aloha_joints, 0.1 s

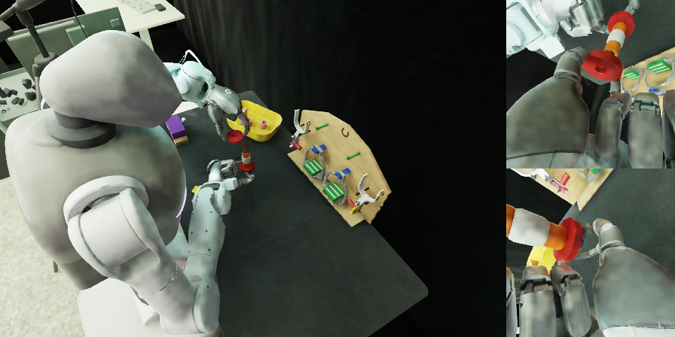R joints 20 -26 32 104 96 1 9, 407 38 98, 100 1 -7, 0 -100 -9, 64, tips -57 -60 202, -56 -139 201, -27 -79 96, -7 -82 91, 12 -87 82. L joints 56 -61 38 123 -91 31 -20, 389 84 244, -4 -32 -95, 96 -26 5, 56, tips -57 62 197, -56 130 198, -26 79 97, -7 82 92, 11 86 82. Camera 86 -554 926, 32 54 -78, 86 -51 0
[0.980, -1.059, 0.670, 2.153, -1.586, 0.549, -0.348, 0.58, -0.057, 0.062, 0.197, -0.056, 0.130, 0.198, -0.026, 0.079, 0.097, -0.007, 0.082, 0.092, 0.011, 0.086, 0.082, 0.345, -0.457, 0.566, 1.809, 1.680, 0.019, 0.164, 0.67, -0.057, -0.060, 0.202, -0.056, -0.139, 0.201, -0.027, -0.079, 0.096, -0.007, -0.082, 0.091, 0.012, -0.087, 0.082]

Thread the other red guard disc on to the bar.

[0.992, -1.027, 0.662, 2.138, -1.586, 0.562, -0.365, 0.13, -0.057, 0.062, 0.197, -0.056, 0.130, 0.198, -0.026, 0.079, 0.097, -0.007, 0.082, 0.092, 0.011, 0.086, 0.082, 0.345, -0.457, 0.566, 1.809, 1.680, 0.019, 0.164, 0.22, -0.058, -0.059, 0.202, -0.056, -0.138, 0.201, -0.027, -0.079, 0.096, -0.007, -0.082, 0.091, 0.012, -0.087, 0.082]
